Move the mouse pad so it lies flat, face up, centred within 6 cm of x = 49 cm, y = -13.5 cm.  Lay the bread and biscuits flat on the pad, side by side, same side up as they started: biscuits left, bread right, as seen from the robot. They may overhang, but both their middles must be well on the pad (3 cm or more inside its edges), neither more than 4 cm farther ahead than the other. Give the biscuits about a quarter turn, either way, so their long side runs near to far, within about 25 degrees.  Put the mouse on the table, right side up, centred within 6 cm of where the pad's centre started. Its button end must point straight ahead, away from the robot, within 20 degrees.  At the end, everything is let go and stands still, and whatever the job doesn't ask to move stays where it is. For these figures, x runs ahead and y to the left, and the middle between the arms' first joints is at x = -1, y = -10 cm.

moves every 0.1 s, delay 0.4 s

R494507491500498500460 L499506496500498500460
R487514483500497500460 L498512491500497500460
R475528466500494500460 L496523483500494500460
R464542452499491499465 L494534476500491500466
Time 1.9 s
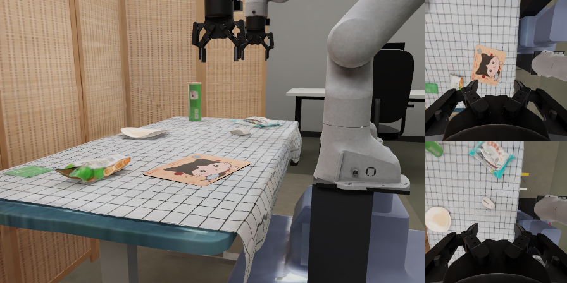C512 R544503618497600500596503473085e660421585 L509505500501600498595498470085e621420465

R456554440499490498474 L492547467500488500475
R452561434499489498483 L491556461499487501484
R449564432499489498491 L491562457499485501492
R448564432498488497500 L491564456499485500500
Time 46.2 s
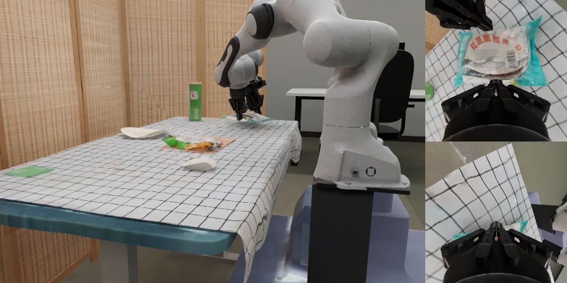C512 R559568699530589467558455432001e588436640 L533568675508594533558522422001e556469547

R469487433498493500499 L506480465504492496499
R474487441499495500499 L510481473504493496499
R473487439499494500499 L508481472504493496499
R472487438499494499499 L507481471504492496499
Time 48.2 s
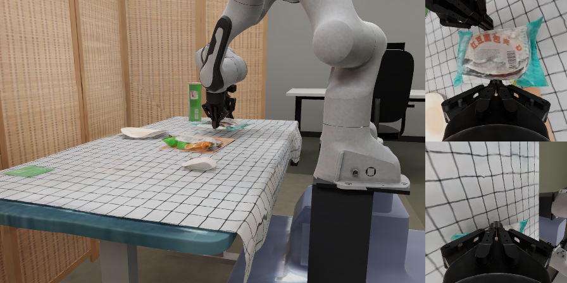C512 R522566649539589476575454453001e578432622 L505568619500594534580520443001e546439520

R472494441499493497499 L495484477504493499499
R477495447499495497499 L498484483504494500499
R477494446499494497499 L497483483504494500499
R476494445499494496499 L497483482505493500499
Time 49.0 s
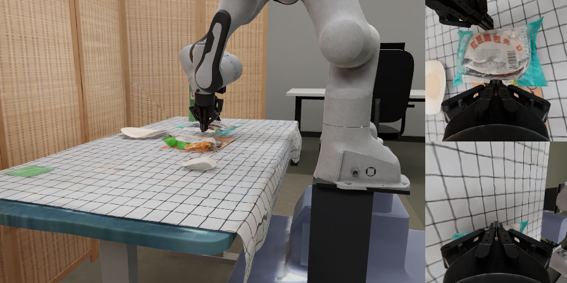C512 R507566630540590481581456462001e573434616 L494567598496594534586520454001e544433510

R485505455500496496499 L500494494504495501499
R486505458500496496499 L501494498504496501499
R491503465500498496499 L504492505504497501499
R494505471500499497499 L507494512504498500499
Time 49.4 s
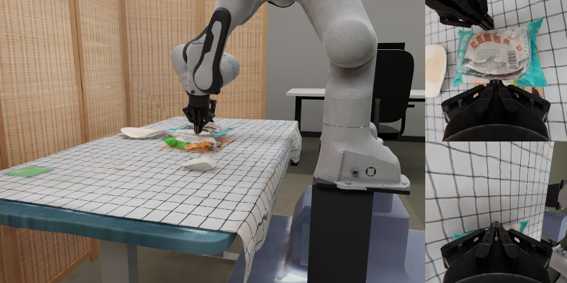C512 R500566620541590483583456467001e569437614 L489568587494594534589520459001e543432505

R497506475 L508496517504499500499
R498507477 L509498519505499500499
R498507476 L509500519505499500499
R497506476 L508500519505499500499
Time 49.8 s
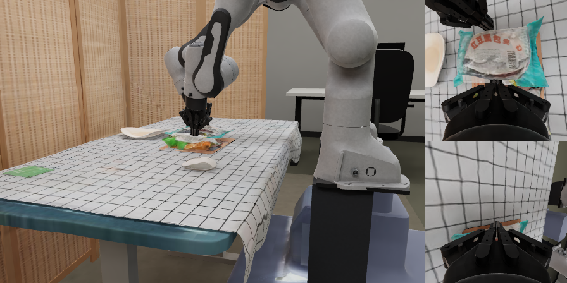C512 R497568614542589484584455470001e566440612 L486570581493594533590520462001e541432503

R497507476 L508500520504499500499
R496506476 L507500520504499500499
R496505476 L507498520504499500499
R495502476 L506495521504500501499
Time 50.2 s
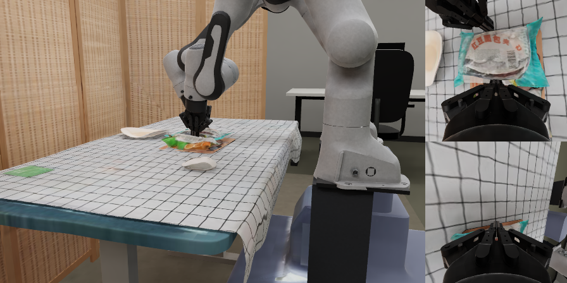C512 R497571614543589484584454470001e564442613 L486572581493594533590520462001e540433503

R495500476 L506493521504500501499
R495499476 L506492521504500501499
R495498476 L506492521504500500499
R495498476 L506493521504500500499
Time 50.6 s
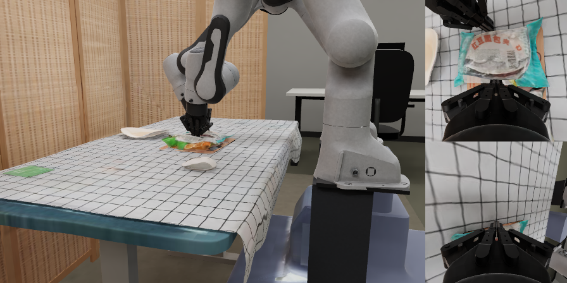C512 R497574614544588484583453471001e563443613 L487574580493594534591520463001e539434503

R495498476 L506493521504499500499
R495498476 L506492521504499500499
R495498476 L506492521504499500499
R495498476 L506492521504499500499
R495498476 L506492521504499500499
R495498476 L506492521504499500499
R495498476 L506492521504499500499
R497498480 L503492514504499500499
R499498485 L501492508504499500499
R501497490 L497491499504499500499
R503496495 L494491491504499501499
R505492500 L493486485503499501499
R507488505 L492482479
R508472506 L494464478
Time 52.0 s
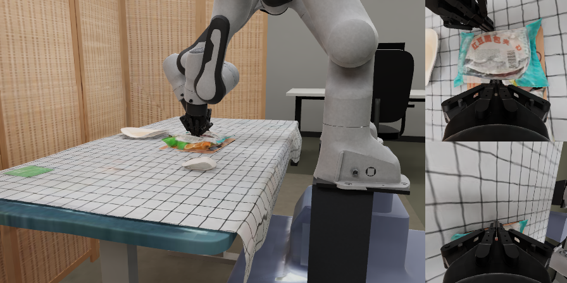C512 R497574614544588484583453470001e563444613 L487574580493594534590520462001e538434503

R508456507 L497447478
R510437511 L498432468
R513423514 L498424457
R515422520 L496433443497500499540
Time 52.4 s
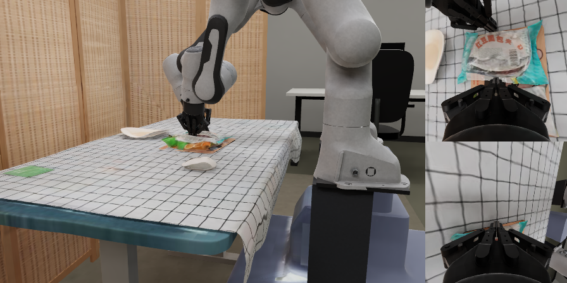C512 R497574613544588484583453471001e563444613 L484573579493593537590522463001e537434499

R517428525 L495445433496499500540
R517445523500499498540 L498463438496499500540
R517460521500499497540 L502476448497499499540
R515476513500499497540 L508487466498500499540
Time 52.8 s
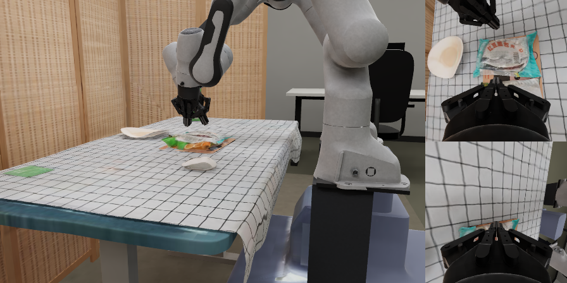C512 R496563616543589484584454470001e567439613 L480558576492591540590523464001e544427492

R514486506500499497540 L510493479498500499540
R513491502500499497540 L512497488499500499540
R513491500501499497540 L511498491499499498539
R513491500501499497540 L510497490499499498531
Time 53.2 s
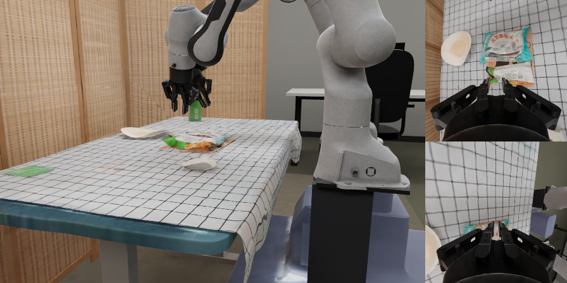C512 R497545624542589484584455470016e574432612 L475544560491592538590524464034e558419487

R513491501501499497540 L508497490499499499522
R511492501501499497531 L507497490499499499514
R508493501501499498523 L505497493499499500506
R506496502501499499515 L503498496
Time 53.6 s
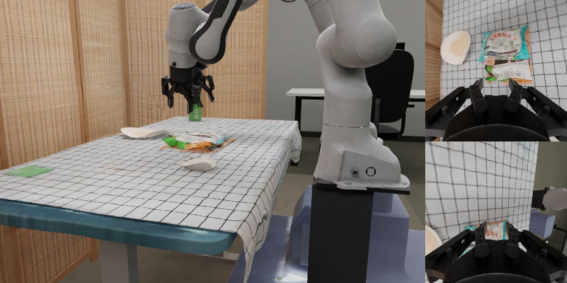C512 R497544625542589484584455470049e574432613 L476543558492592538590523463067e560418487

R504498501501499500506 L502499499
R503501501 L500500501
R501502500
R500502501 L499501501
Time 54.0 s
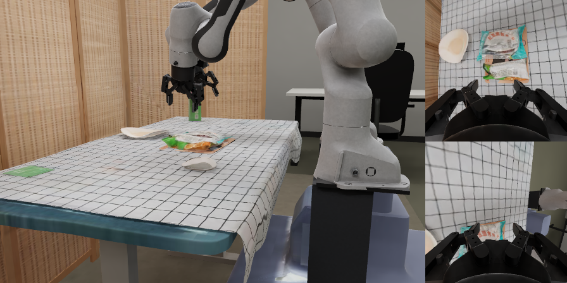C512 R499543625544588483583453471078e575431613 L478543556492593537590522464085e562417487

R498502501 L498501501
R498501501 L499501501
R497501501 L499501501
R497501501 L499501501
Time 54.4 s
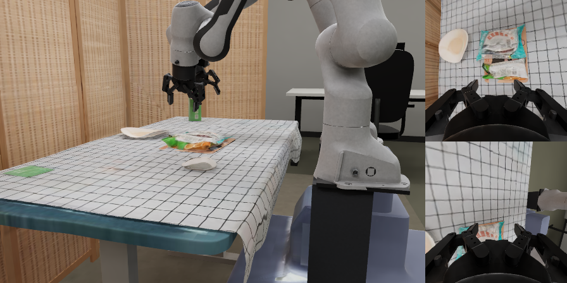C512 R501542625545588484583452471085e576430612 L478542556492593536590522464085e564417487

R497501501 L499501501
R497501501 L499501501
R497501501 L499501501
R498501500 L499501501
L499501501
L498500501
L498500501
L498500501
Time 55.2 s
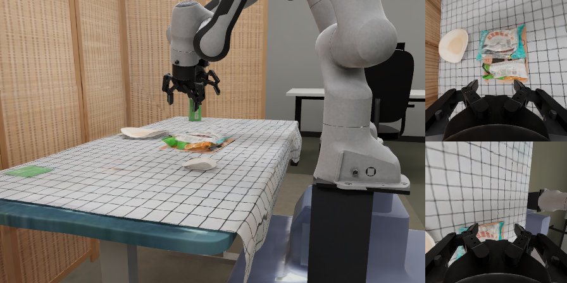C512 R500542625545588485583453471085e576430612 L478542555492593537590522464085e564417487

L498499501
L498499501
L498499501
hold
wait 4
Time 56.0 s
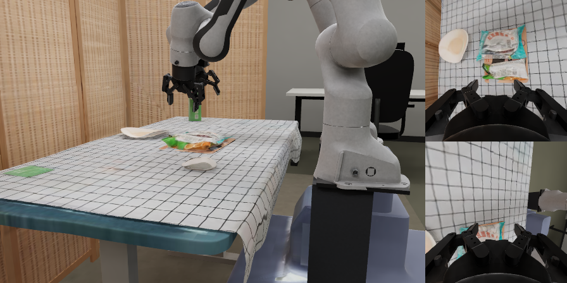C512 R500542625544588485583453471085e576430612 L478542556492593537591522464085e563417487

hold
hold
hold
hold
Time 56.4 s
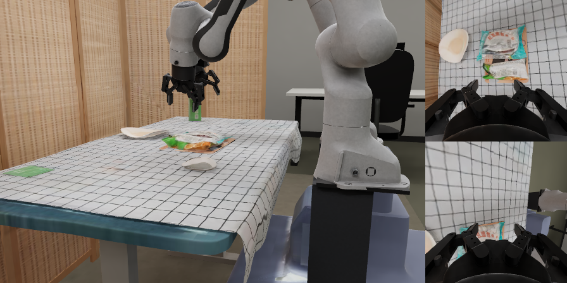C512 R500542625544588485583453471085e576430612 L478542556492593537591522464085e563417487

done
